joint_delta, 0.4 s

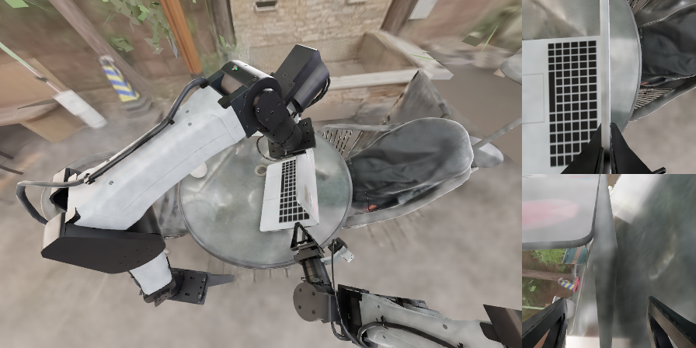R joints 85 92 13 45 69 96, 179 -82 90, 96 21 -19, -8 -47 -88, 66. L joints -48 116 129 -69 -2 -51, 341 -51 279, 41 -39 -83, -1 -91 42, 4. Camera 59 3 575, 55 12 -82, 10 -99 -7

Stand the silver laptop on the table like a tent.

R409601486746391368501 L500500500500500499496
